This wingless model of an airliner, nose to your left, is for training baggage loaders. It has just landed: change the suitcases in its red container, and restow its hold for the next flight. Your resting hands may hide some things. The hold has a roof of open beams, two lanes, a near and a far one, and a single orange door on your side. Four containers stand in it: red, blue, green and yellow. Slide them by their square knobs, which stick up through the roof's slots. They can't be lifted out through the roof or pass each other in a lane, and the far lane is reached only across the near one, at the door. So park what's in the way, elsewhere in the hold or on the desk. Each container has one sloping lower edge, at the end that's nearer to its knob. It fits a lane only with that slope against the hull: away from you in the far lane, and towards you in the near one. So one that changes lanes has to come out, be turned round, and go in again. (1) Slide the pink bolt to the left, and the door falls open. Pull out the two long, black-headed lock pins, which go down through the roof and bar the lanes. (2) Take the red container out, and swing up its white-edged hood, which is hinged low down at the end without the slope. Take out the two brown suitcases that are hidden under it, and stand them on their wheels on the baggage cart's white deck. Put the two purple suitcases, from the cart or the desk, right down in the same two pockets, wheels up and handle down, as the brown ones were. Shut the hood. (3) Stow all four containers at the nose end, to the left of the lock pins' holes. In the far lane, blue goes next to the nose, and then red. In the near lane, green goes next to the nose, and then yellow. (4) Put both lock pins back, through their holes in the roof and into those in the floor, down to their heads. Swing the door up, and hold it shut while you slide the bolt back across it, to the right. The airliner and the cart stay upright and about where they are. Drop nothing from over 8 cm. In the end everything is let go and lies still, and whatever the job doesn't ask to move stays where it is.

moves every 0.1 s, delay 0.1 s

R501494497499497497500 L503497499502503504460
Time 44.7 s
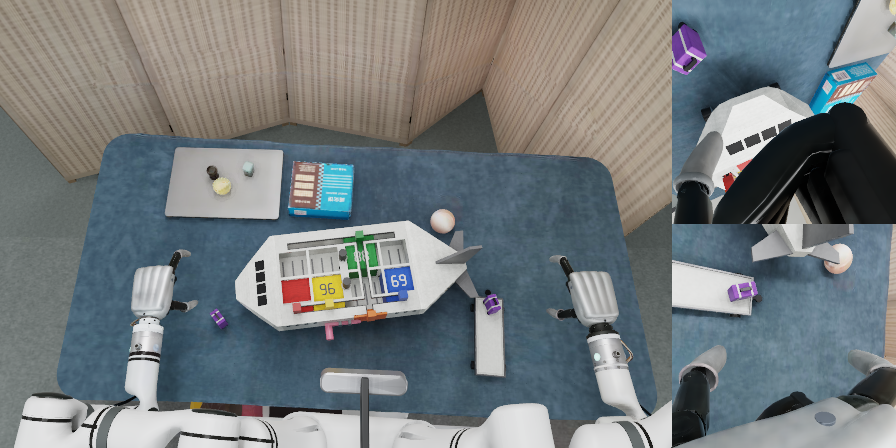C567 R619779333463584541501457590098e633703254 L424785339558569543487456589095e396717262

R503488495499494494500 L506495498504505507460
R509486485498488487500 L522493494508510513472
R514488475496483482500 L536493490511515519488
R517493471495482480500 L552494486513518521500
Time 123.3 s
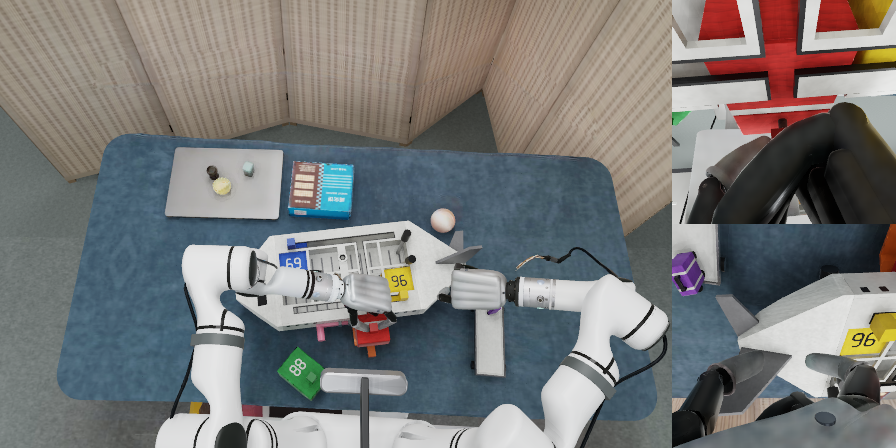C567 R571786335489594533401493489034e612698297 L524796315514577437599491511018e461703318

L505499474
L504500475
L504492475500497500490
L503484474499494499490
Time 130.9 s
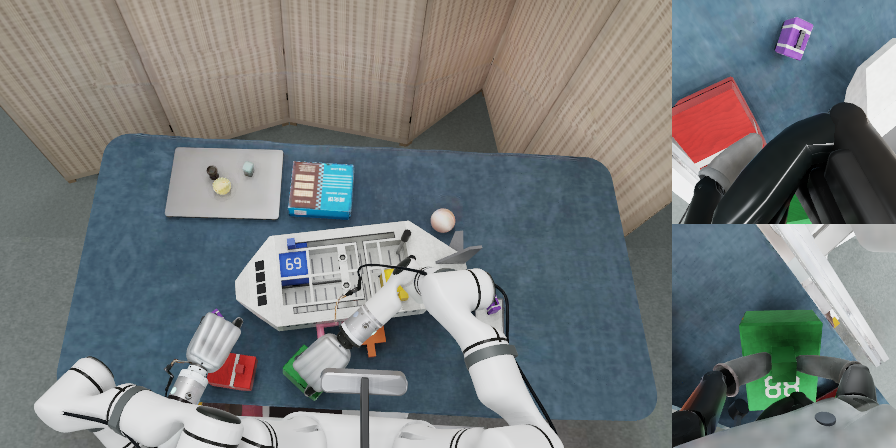C567 R498807292488598488431482429017e559717312 L444800311513596523550474582034e402727277

R564487505483517518490
R565488507489521513490
R561486507494525508490
R537487511501525493490
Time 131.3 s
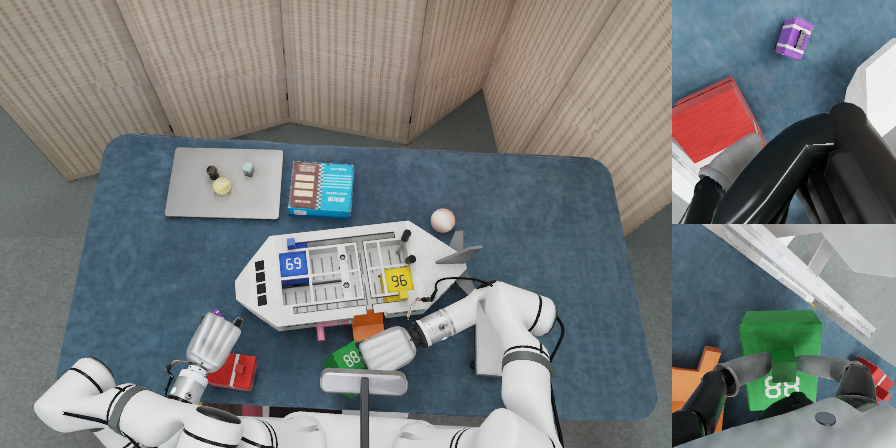C567 R524802294461590478422456455017e587727308 L444800311513596523550474582034e402727277

R513490512507523480490
R496491515508519475490
R491495516506517475490
R490496518504512484490
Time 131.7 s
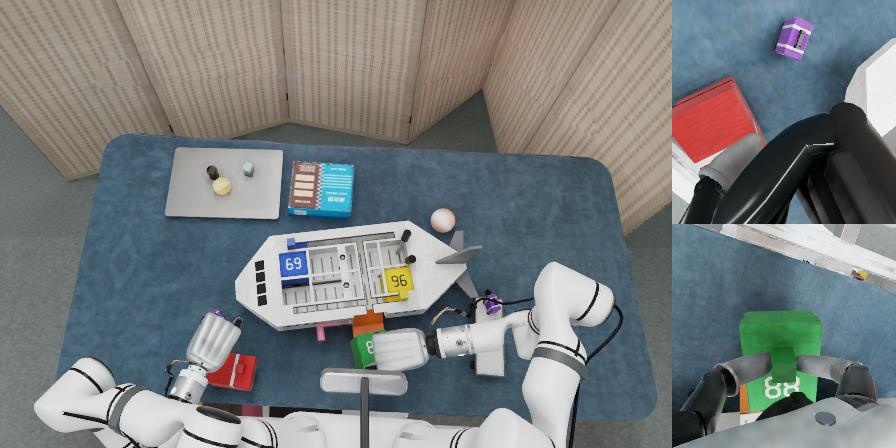C567 R529799298482598496404482480017e598706307 L444800311513596523550474582034e402727277

R495498518501507493490
R498499513500503498490
R499498504
R499499502
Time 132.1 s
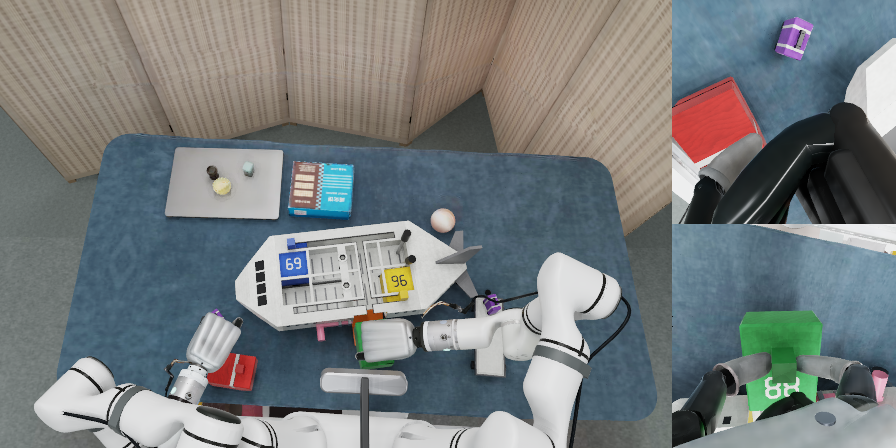C567 R527799303493600497401493489017e597697308 L444800311513596523550474582034e402727277

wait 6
R500499503
R499499506501501499490
R499500507
R499500507
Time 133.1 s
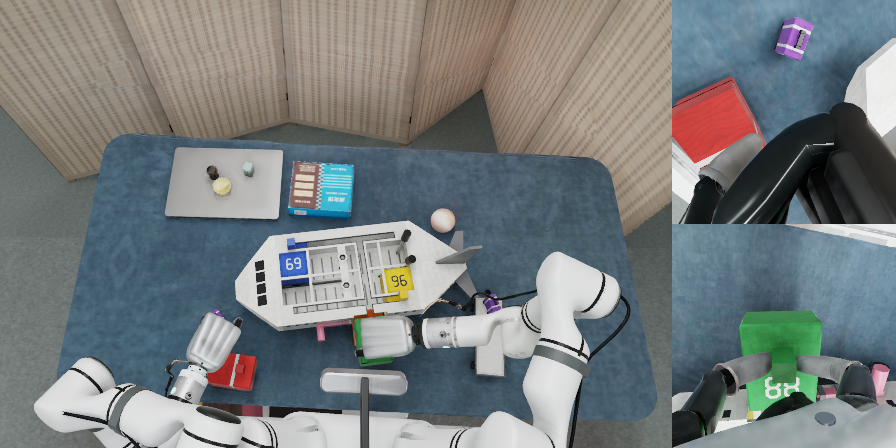C567 R527798305493600498401493489017e596697308 L444800311513596523550474582034e402727277

R500500506
R499499505
R499499506
R499499507
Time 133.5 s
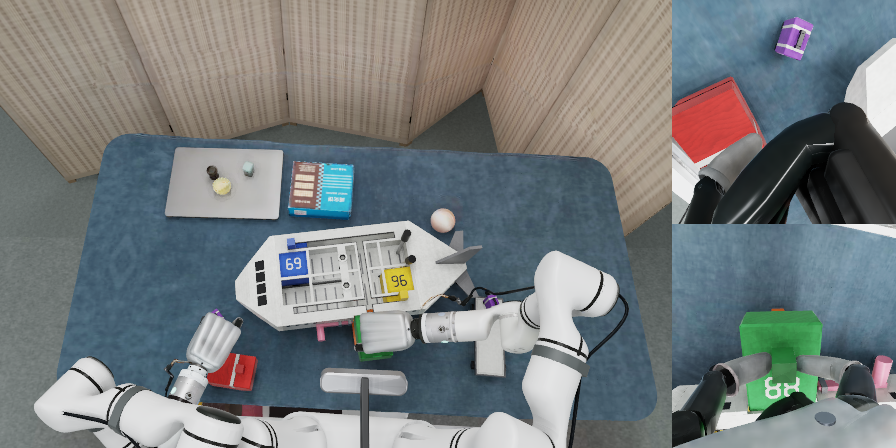C567 R526798308493600499401493490017e595696308 L444800311513596523550474582034e402727277

R499499503
R499499503
R498499505
R498499506
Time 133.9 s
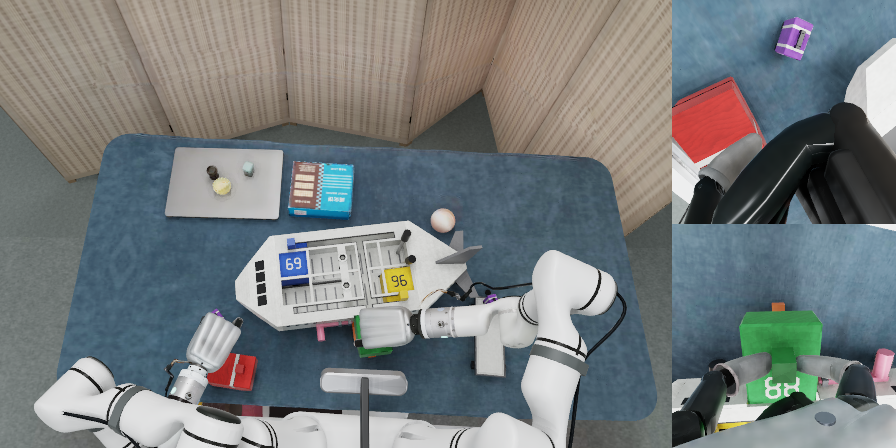C567 R526798310494600498401494490017e594696308 L444800311513596523550474582034e402727277

R498499505
R498499506
R498500507
R498500507
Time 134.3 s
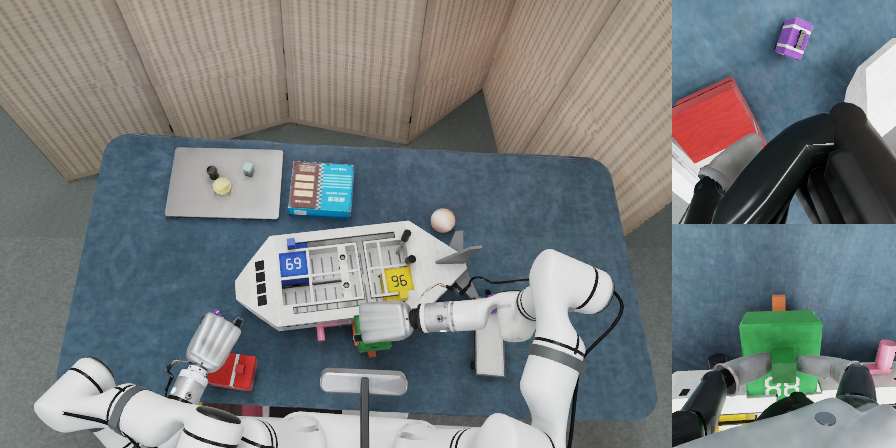C567 R526798313494600499401494490017e593695309 L444800311513596523550474582034e402727277

R498499505
R498500505
R498500506
R499500506
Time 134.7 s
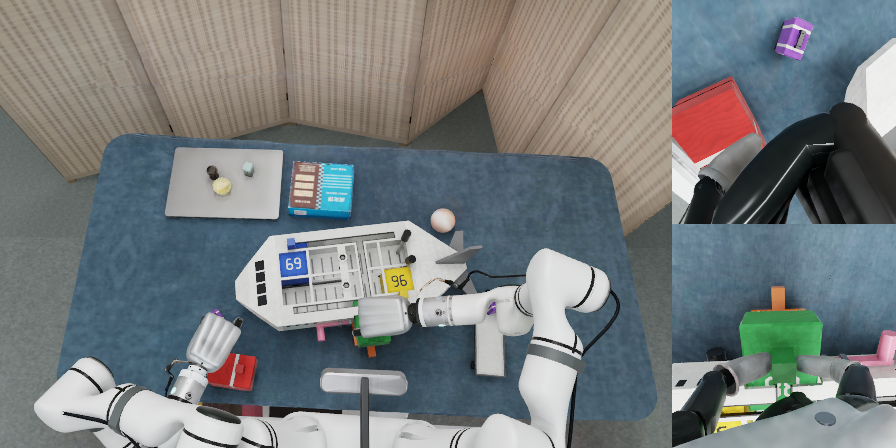C567 R526798316494600499401494490017e592696309 L444800311513596523550474582034e402727277

R499500506
R498500507
R499500505
R499500504
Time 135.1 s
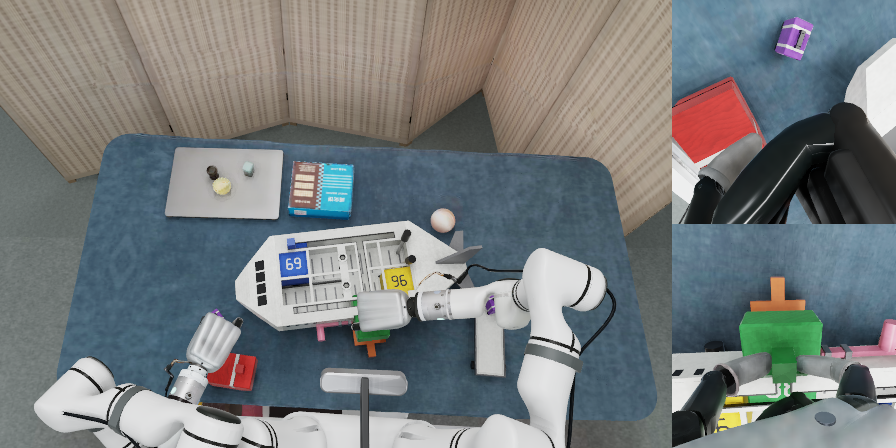C567 R525798319494600499401493490017e591696310 L444800311513596523550474582034e402727277

R499500505
R499500506
R499500506
R499500507
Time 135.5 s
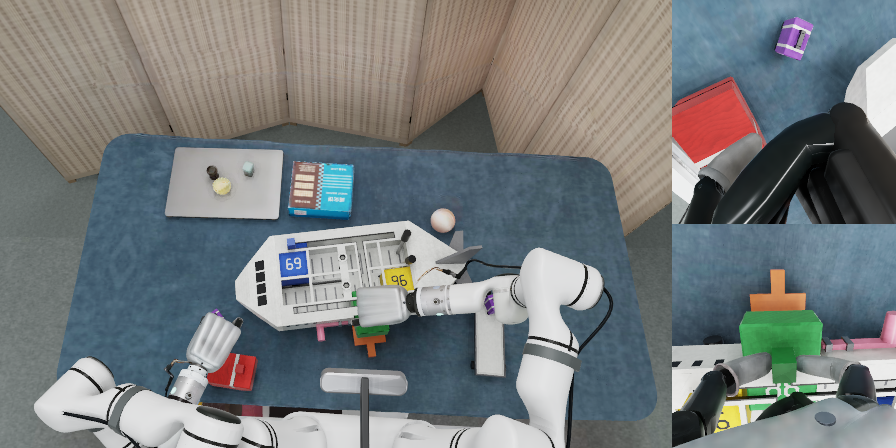C567 R525798321494600499401493490017e590696310 L444800311513596523550474582034e402727277

R498500507
R498500506
R499500506
R499500505
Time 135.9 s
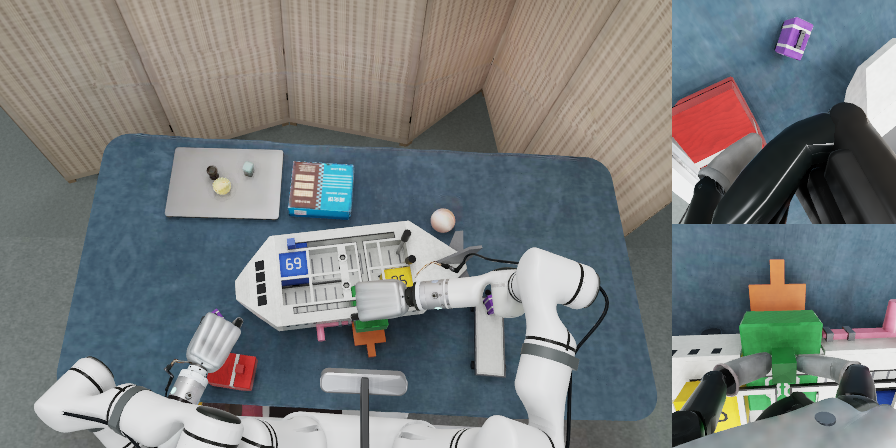C567 R524798324494600499401493490017e589697311 L444800311513596523550474582034e402727277

R499500506
R499500506
R499500507
R498500506
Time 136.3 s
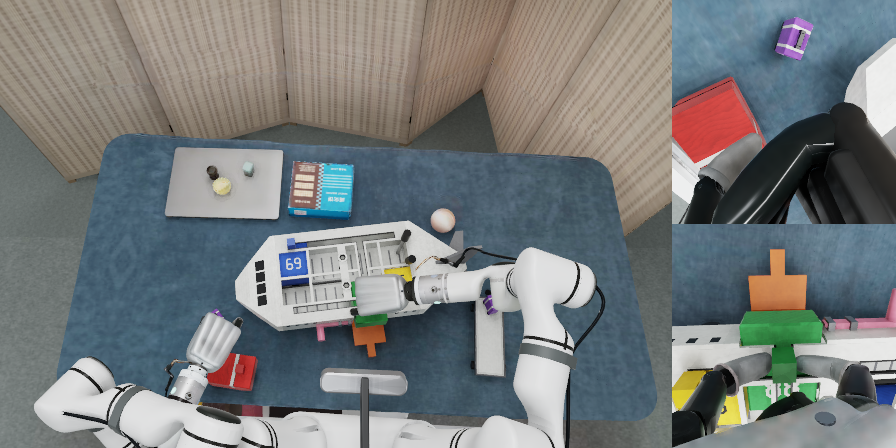C567 R524798327494600499401493490017e588697311 L444800311513596523550474582034e402727277

R498500506
R499500506
R499500507
R499500507
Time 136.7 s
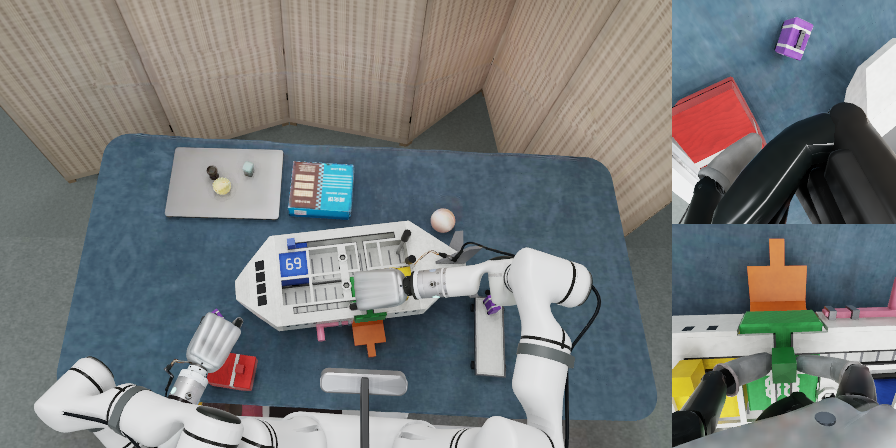C567 R524798330494600499401493490017e587698311 L444800311513596523550474582034e402727277

R499500505
R499500502
hold
hold
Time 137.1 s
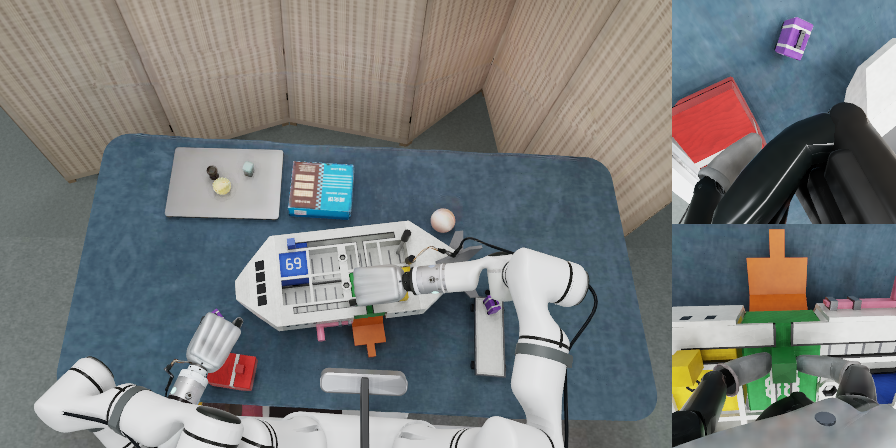C567 R524798332494600499401493489017e586699312 L444800311513596523550474582034e402727277

hold
R500501500
R499501500
R497500500
R494500500
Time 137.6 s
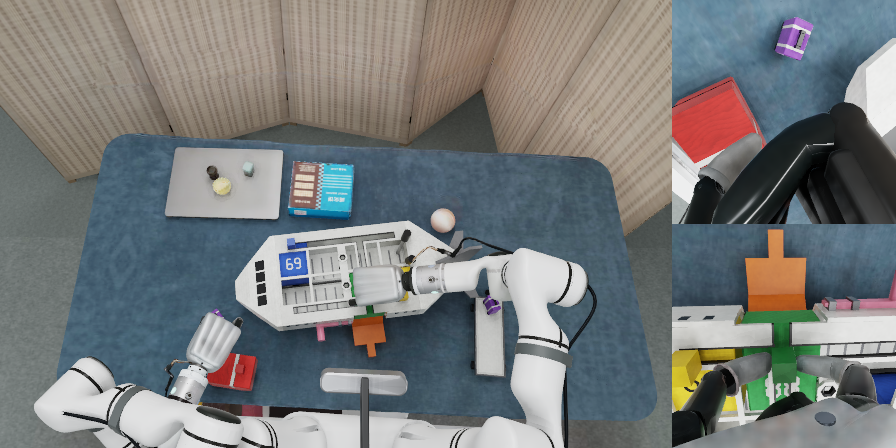C567 R523798332493600499401493489017e586699312 L444800311513596523550474582034e402727277

R492500499
R492501498
R492501498
R494500499
